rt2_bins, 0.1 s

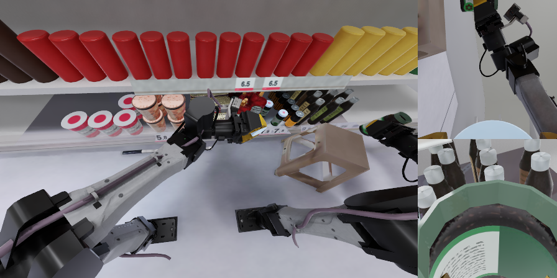R 264 -634 257, 91 -28 -32, -32 -94 -10, 44. L 259 -165 288, -3 -100 0, -10 0 100, 45. Camera 77 11 572, 48 -8 -87, -9 -100 4

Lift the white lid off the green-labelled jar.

0 128 125 124 129 129 128 165 129 127 128 127 132 129 164
